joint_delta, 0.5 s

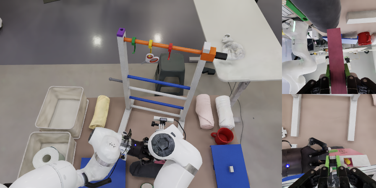R joints 37 -27 12 -127 -12 111 60, 337 -90 302, 34 -5 -94, -13 -99 1, 16. L joints -47 -7 3 -136 -87 136 -60, 327 -94 188, -13 -86 -50, 99 -15 0, 29. Camera 3 -10 1233, 55 0 -84, -1 -100 0

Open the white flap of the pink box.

R502619417653638346390484 L500500500500500500501471
